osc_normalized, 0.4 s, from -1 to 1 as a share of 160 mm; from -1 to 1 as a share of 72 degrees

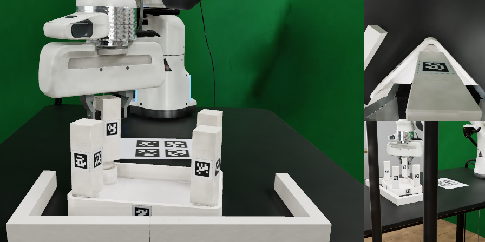R 486 -130 122, -1 0 -100, -53 85 1, 32. Camera 1151 -107 276, -96 14 -24, 13 99 3

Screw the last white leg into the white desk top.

[-0.001, -0.004, 0.001, 0.003, -0.003, 0.338, 0.21]
